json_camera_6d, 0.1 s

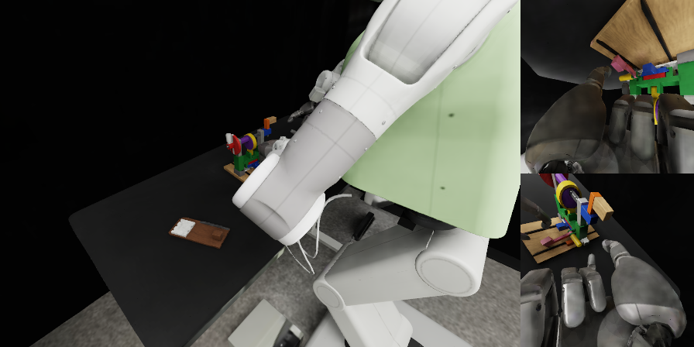R 126 -193 973, -95 30 11, -31 -94 -14, 29, tips -46 -77 197, -44 -113 198, -24 -79 96, -4 -83 91, 16 -88 80. L 57 -41 894, -1 47 88, -66 -66 35, 38, tips -47 71 198, -45 118 198, -25 76 99, -5 79 94, 14 82 85. Camera 564, 0 -82 -57
{"right": {"position": [0.126, -0.193, 0.973], "rotation": [-0.057, 0.166, -0.984, -0.314, -0.939, -0.140], "gripper": 0.029, "thumb": [-0.046, -0.077, 0.197], "index": [-0.044, -0.113, 0.198], "middle": [-0.024, -0.079, 0.096], "ring": [-0.004, -0.083, 0.091], "little": [0.016, -0.088, 0.080]}, "left": {"position": [0.057, -0.041, 0.894], "rotation": [-0.750, 0.580, -0.317, -0.661, -0.664, 0.350], "gripper": 0.038, "thumb": [-0.047, 0.071, 0.198], "index": [-0.045, 0.118, 0.198], "middle": [-0.025, 0.076, 0.099], "ring": [-0.005, 0.079, 0.094], "little": [0.014, 0.082, 0.085]}}

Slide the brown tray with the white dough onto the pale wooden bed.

{"right": {"position": [0.126, -0.193, 0.973], "rotation": [-0.057, 0.165, -0.985, -0.313, -0.939, -0.139], "gripper": 0.031, "thumb": [-0.046, -0.077, 0.197], "index": [-0.043, -0.113, 0.197], "middle": [-0.024, -0.079, 0.096], "ring": [-0.004, -0.083, 0.091], "little": [0.016, -0.088, 0.080]}, "left": {"position": [0.044, -0.048, 0.860], "rotation": [-0.718, 0.621, -0.314, -0.694, -0.608, 0.385], "gripper": 0.041, "thumb": [-0.046, 0.071, 0.198], "index": [-0.045, 0.117, 0.198], "middle": [-0.025, 0.076, 0.099], "ring": [-0.005, 0.079, 0.094], "little": [0.014, 0.082, 0.085]}}
